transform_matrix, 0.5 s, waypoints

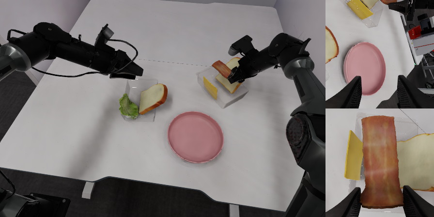R 528 -244 154, 38 26 -89, 70 -71 9, 46. L 375 86 272, 19 -81 -55, -32 -58 75, 39. Camera 6 -50 674, 54 8 -84, 15 -99 0
right matrix: 0.606 0.700 0.378 0.528 0.654 -0.709 0.265 -0.244 0.453 0.087 -0.887 0.154; gripper: 0.046
left matrix: 0.929 -0.319 0.186 0.375 -0.036 -0.579 -0.814 0.086 0.367 0.750 -0.550 0.272; gripper: 0.039

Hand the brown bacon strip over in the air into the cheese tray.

right matrix: 0.649 0.660 0.379 0.535 0.636 -0.743 0.207 -0.255 0.418 0.106 -0.902 0.146; gripper: 0.031
left matrix: 0.926 -0.319 0.200 0.377 -0.026 -0.585 -0.811 0.092 0.376 0.746 -0.550 0.273; gripper: 0.040
